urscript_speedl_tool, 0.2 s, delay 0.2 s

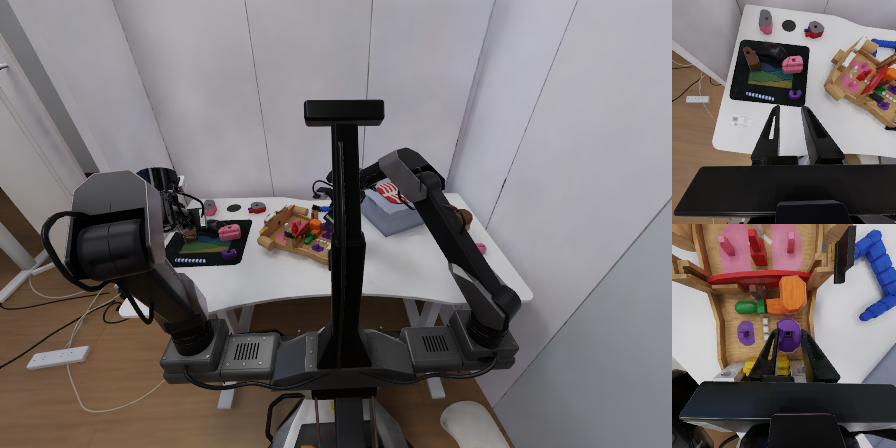R -25 596 774, -44 86 26, 51 0 86, 27. L -375 450 595, -13 65 75, 98 -2 19, 27. Camera 673, 0 61 80, 100 0 0

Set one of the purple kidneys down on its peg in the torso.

speedl(in_tool([-0.006, 0.006, 0.008, 0.00, 0.00, 0.00]), a=5) # right
rq_move(210) # right
speedl(in_tool([0.000, 0.000, 0.000, 0.00, 0.00, 0.00]), a=5) # left
rq_move(181) # left
